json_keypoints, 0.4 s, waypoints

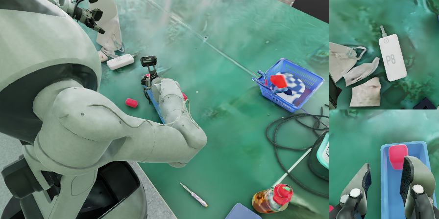R 392 154 88, 18 86 -47, 95 -28 -14, 37. L 351 445 247, 74 -31 -59, -39 -92 0, 121. Camera 3 -475 847, 36 45 -82, 78 -62 0
{"right": {"points": [369.8, 50.3, 144.3, 364.6, 161.7, 91.7, 418.7, 145.9, 83.8]}, "left": {"points": [261.9, 482.8, 318.6, 323.2, 380.3, 247.2, 378.3, 509.7, 247.4]}}

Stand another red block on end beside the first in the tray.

{"right": {"points": [334.9, 26.7, 175.4, 317.4, 123.9, 101.7, 364.1, 100.2, 80.9]}}
